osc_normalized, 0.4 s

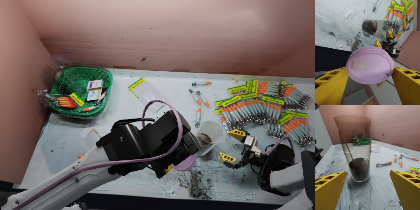R 292 -217 92, 47 88 -7, 88 -47 2, 94. L 184 -16 269, 12 -54 -84, 46 -71 53, 87. Camera 42 46 804, 50 3 -86, 5 -100 0

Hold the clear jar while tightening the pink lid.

[0.001, 0.000, -0.001, 0.000, 0.000, 0.000, -1.00, -0.052, 0.026, -0.045, 0.264, -0.036, -0.049, -0.49]
